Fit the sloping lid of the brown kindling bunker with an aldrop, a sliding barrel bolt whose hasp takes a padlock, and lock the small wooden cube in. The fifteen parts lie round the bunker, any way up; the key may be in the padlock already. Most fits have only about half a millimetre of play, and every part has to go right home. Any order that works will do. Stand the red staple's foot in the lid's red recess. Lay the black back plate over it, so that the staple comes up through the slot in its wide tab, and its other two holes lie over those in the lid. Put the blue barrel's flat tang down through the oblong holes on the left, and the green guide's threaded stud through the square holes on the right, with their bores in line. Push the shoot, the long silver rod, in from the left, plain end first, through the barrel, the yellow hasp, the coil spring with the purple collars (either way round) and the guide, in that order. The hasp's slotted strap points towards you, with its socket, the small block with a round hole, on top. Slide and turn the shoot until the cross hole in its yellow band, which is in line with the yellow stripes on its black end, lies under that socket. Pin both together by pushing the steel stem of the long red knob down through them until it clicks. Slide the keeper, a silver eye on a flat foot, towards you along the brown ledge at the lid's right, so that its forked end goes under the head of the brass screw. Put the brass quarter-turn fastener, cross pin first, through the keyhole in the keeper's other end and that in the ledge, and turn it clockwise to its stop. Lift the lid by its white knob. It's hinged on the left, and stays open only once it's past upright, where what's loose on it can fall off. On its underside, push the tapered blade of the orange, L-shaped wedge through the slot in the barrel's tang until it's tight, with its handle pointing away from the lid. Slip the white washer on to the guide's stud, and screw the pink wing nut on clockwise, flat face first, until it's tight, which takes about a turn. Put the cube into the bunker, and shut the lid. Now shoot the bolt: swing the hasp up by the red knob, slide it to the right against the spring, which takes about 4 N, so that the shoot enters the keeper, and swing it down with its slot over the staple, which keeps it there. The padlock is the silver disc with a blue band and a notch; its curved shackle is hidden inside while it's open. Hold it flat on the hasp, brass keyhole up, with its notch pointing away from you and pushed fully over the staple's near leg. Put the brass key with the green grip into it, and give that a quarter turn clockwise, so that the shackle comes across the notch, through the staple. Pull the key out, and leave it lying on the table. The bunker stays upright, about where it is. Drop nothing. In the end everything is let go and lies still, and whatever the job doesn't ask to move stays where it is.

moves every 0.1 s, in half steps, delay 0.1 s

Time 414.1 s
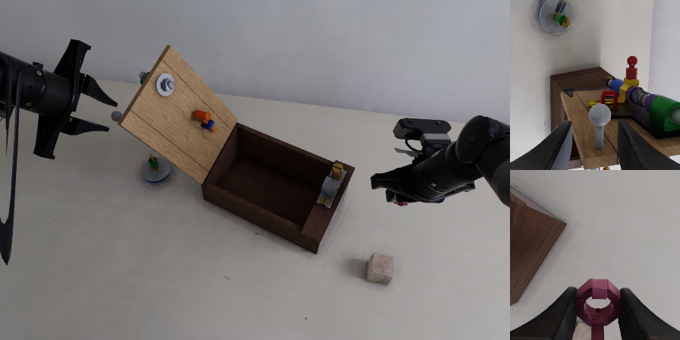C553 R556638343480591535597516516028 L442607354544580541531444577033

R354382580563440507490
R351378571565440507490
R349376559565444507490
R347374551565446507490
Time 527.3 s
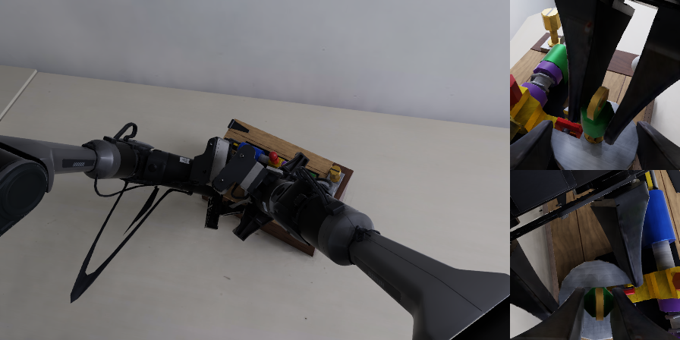C553 R501642343479576562564463567017 L503647344593537497484531406060

R502504500497506505490
R502504500497506505490
R502504500497506503490
hold
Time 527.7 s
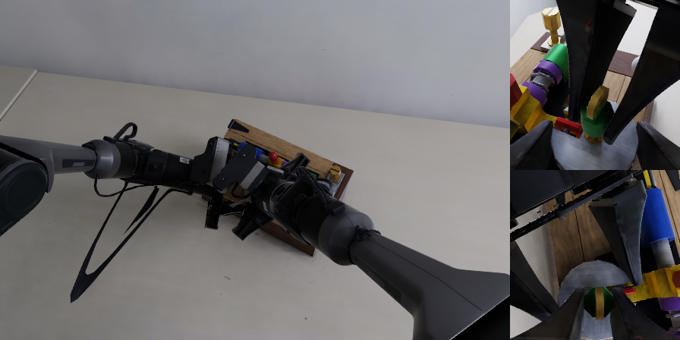C553 R501642343479576562566464567017 L503647344593537496484531406060

hold
hold
hold
hold
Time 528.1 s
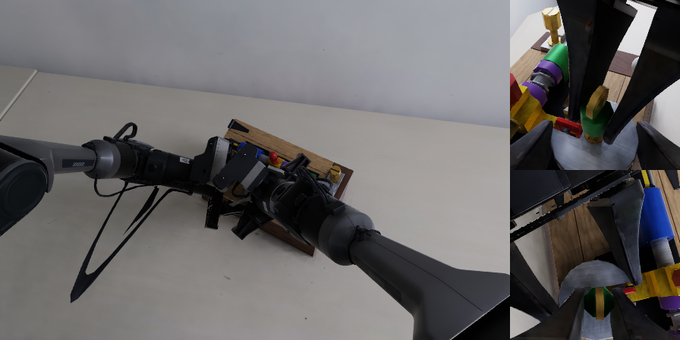C553 R501642343479576562567465566017 L503647344593537496484530406060

R502502500498496498490
R504502501497492497490
R504502501498484492490
R502500502498478490490
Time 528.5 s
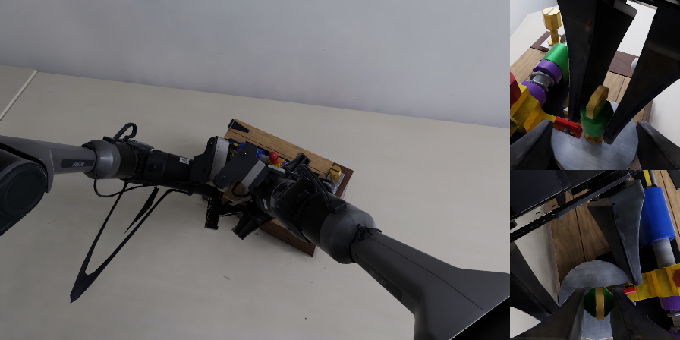C553 R501642343477577560565466568017 L503647344593538496485529405060

R502500500498478490490
R500498500500478490490
R497490495500482490490 L500500502506502501490
R494480491502486491490 L500502502508502500490
